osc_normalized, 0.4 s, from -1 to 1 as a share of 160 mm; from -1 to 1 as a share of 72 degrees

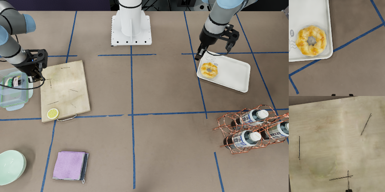R 416 -459 98, 0 0 -100, 99 12 0, 1. L 384 318 205, 0 1 -100, 86 -51 0, 24. Camera 853 1 810, -41 6 -91, 6 100 4

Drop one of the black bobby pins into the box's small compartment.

[0.228, -0.623, 0.036, -0.002, -0.006, 0.049, 1.00, 0.000, 0.000, 0.000, 0.000, 0.000, 0.000, 0.45]
